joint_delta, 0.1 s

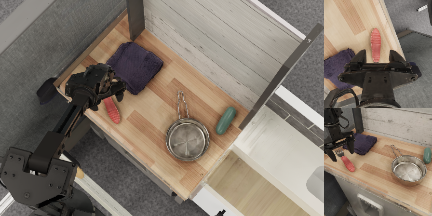R joints 27 3 35 3 52 -41, 229 115 49, -3 0 -100, -91 42 2, 44. Camera 100 -168 1037, 19 17 -97, 66 -75 0

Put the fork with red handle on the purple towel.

R500510506495477499499
